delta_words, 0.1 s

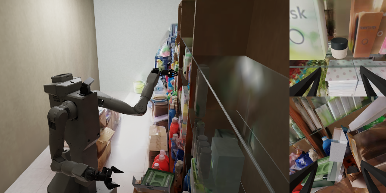R -162 1004 1166, 98 -2 -20, -17 44 -88, 89. L 320 536 2130, 99 8 -11, -11 0 -99, 79. Base. Head 23 28. Camera 1518, 0 34 94, 100 0 0

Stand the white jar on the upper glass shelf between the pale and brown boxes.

R tipaway 0 open 1 L left 2 near 1 tipaway 0 open 2 B500500500
